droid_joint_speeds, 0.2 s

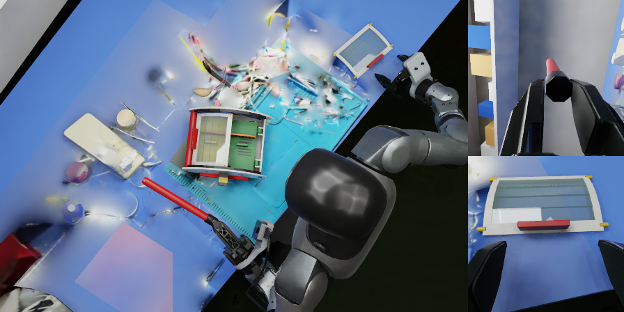R joints 38 -36 -14 32 60 -29 41, 40 -431 30, 83 -26 -50, -31 -95 -2, 72. L joints 21 60 -46 -40 61 41 51, 188 139 164, 94 -24 26, 26 -3 -97, 20. Camera 130 154 1206, 10 -15 -98, -84 -55 0

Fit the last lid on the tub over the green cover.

[-0.02, -0.01, 0.02, -0.04, -0.03, 0.02, -0.07, 0.12, 0.00, 0.00, 0.00, 0.00, 0.00, 0.00, 0.00, 1.00]
